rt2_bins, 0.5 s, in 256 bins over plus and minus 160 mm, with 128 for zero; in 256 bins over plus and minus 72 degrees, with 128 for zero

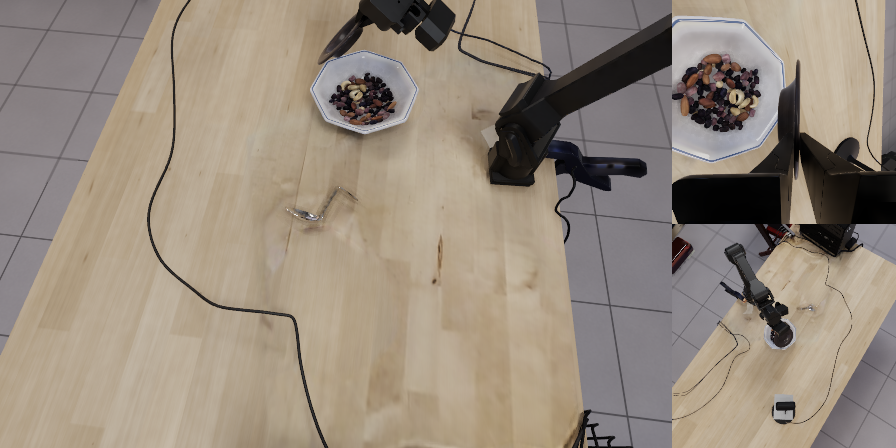R 248 -126 168, 49 -17 -85, 80 -30 52, 3. Camera 247 418 597, 3 -45 -89, -100 -7 0

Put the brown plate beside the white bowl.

0 126 31 113 130 130 101 252
